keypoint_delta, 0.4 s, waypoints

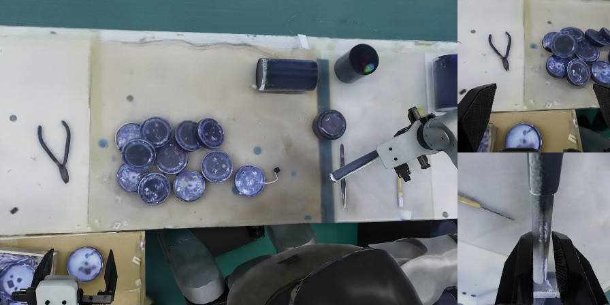R 476 782 97, 7 100 2, -45 1 89, 14. L -111 682 -96, 6 59 81, 100 -7 -3, 82. Camera 863, 16 98 9, 99 -16 0

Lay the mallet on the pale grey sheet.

R472512510492500534486499487 L500500500
